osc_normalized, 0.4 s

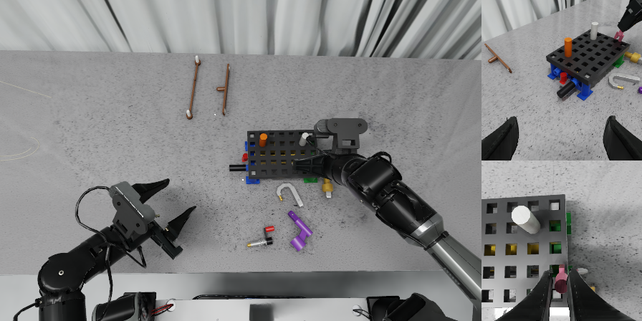R 321 -128 108, 53 7 -84, 4 -100 -6, 10. L 213 176 160, 68 -63 -37, -69 -72 -5, 67. Camera 61 52 740, 37 0 -93, 2 -100 0

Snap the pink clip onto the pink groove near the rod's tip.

[-0.028, -0.007, 0.137, -0.002, -0.004, -0.001, 1.00, 0.000, 0.000, 0.000, 0.000, 0.000, 0.000, -0.37]
